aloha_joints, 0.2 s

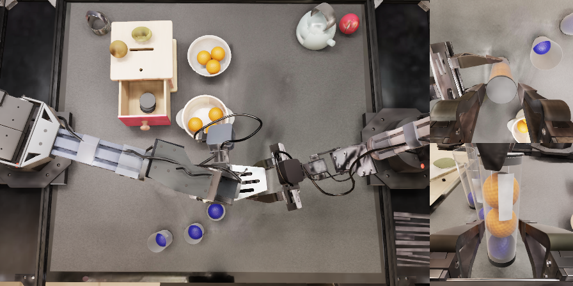R joints 15 8 61 -2 -47 2, -106 -70 92, -24 90 -37, 97 25 -3, 41. L joints -16 22 -15 9 69 -112, -111 -43 167, 5 -28 -96, -9 95 -28, 44. Camera -155 9 943, 18 0 -98, 0 -100 0
[-0.275, 0.379, -0.257, 0.151, 1.205, -1.963, 0.70, 0.254, 0.134, 1.061, -0.029, -0.823, 0.028, 0.66]

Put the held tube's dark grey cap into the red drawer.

[-0.275, 0.379, -0.255, 0.152, 1.203, -1.963, 0.00, 0.254, 0.134, 1.061, -0.030, -0.821, 0.028, 0.00]
